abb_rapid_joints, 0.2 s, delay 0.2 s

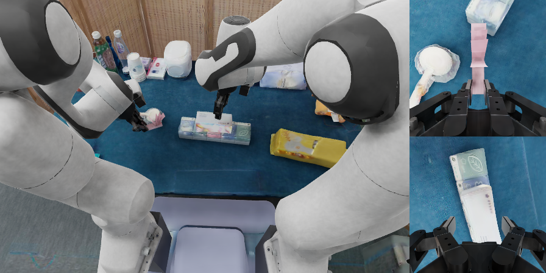R joints 18 3 13 -139 8 142 83, 409 12 151, -5 7 -100, -97 22 6, 70. L joints -13 -10 24 -167 -40 159 65, 344 291 96, 15 -28 -95, -87 -49 1, 17. Camera -200 -14 854, 57 8 -82, 12 -99 -1
T_ROB_R: MoveAbsJ [17.6,2.9,13.3,-139.5,7.5,141.7,82.8], vmax, fine, tool0;
T_ROB_R: g_MoveTo 70.0;
T_ROB_L: MoveAbsJ [-13.4,-10.5,24.5,-167.2,-40.4,158.5,64.9], vmax, fine, tool0;
T_ROB_L: g_MoveTo 16.5;

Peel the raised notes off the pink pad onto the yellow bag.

T_ROB_R: MoveAbsJ [14.4,-2.8,10.6,-141.3,23.3,135.3,86.5], vmax, fine, tool0;
T_ROB_L: MoveAbsJ [-14.2,-16.2,15.7,-166.4,-33.8,153.5,55.8], vmax, fine, tool0;
T_ROB_L: g_MoveTo 0.1;
